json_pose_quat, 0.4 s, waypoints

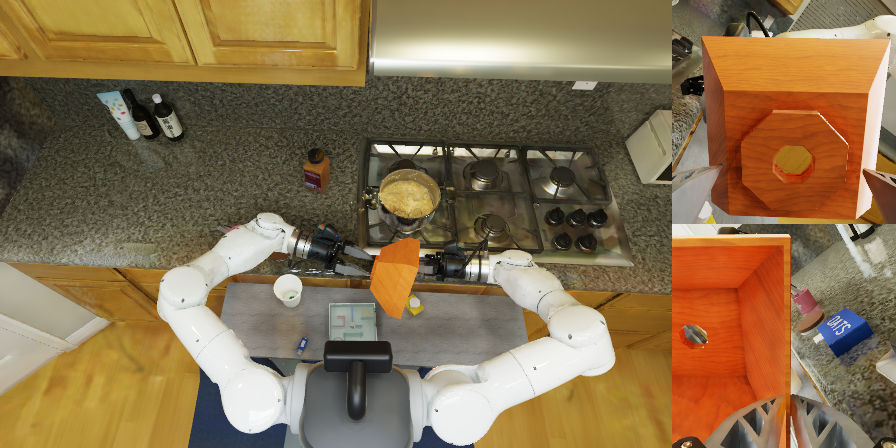R 395 -165 125, 13 98 -15, 79 -20 -58, 2. L 362 -44 175, -29 -96 -6, -79 20 58, 83. Camera -99 27 1172, 51 2 -86, 2 -100 -1
{"right": {"position": [0.395, -0.165, 0.125], "rotation": [0.558, -0.698, -0.299, -0.335], "gripper": 0.002}, "left": {"position": [0.362, -0.044, 0.175], "rotation": [0.647, 0.591, -0.426, 0.224], "gripper": 0.083}}

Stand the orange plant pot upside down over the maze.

{"right": {"position": [0.395, -0.166, 0.125], "gripper": 0.000}, "left": {"position": [0.360, -0.048, 0.175], "rotation": [0.649, 0.589, -0.427, 0.223]}}
